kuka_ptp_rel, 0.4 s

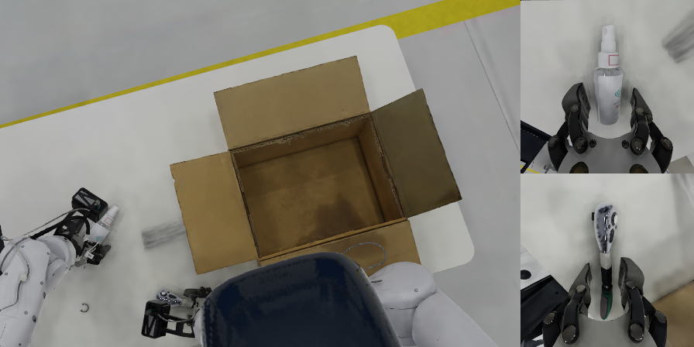R joints -29 -93 -1 -79 -63 23 65, 277 155 19, 33 26 -91, 88 -43 19, 43. L joints 1 -40 13 -65 26 -25 -27, 476 327 18, 23 -27 -93, -76 -65 0, 71. Camera 233 21 1309, 21 -6 -98, -29 -96 0

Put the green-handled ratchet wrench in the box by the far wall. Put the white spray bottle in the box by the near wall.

R: PTP_REL {A1 0.06, A2 -0.02, A3 0.09, A4 0.06, A5 0.16, A6 -0.16, A7 -0.06}
R: GRIP(0.0)
L: PTP_REL {A1 0.01, A2 0.05, A3 -0.05, A4 -0.16, A5 0.05, A6 0.11, A7 -0.12}
L: GRIP(31.8)
